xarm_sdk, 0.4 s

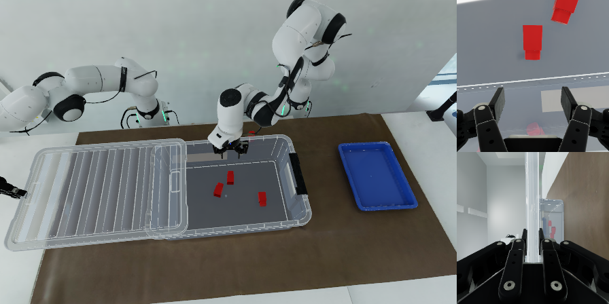R 551 -768 183, 34 94 0, -1 0 -100, 18. L 422 -5 123, 2 0 -100, -10 -99 -1, 67. Camera 978 -64 1036, -53 5 -84, 9 100 0
right.set_servo_cartesian([550.7, -768.3, 183.2, -90.2, 0.4, -19.8])
right.set_gripper_position(170)
left.set_servo_cartesian([422.3, -4.9, 123.3, -179.6, -1.0, -5.8])
left.set_gripper_position(653)

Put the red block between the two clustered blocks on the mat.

right.set_servo_cartesian([550.6, -768.3, 183.0, -90.3, 0.4, -19.8])
right.set_gripper_position(5)
left.set_servo_cartesian([423.9, -8.6, 113.7, -179.8, -0.2, -6.8])
left.set_gripper_position(659)
